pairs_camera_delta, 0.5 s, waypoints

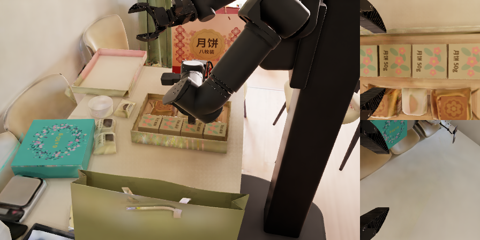R -200 -381 1361, -91 26 -32, -31 -94 14, 105. L 59 -9 1382, 2 75 66, 19 -65 73, 105. Camera 966, 0 -78 -63

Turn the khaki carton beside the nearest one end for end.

R: rotation rx=-0.1 ry=+0.0 rz=+0.0 | L: position x=-2 y=-47 z=-74 rotation rx=+10.9 ry=+0.7 rz=-1.4 grip=-1
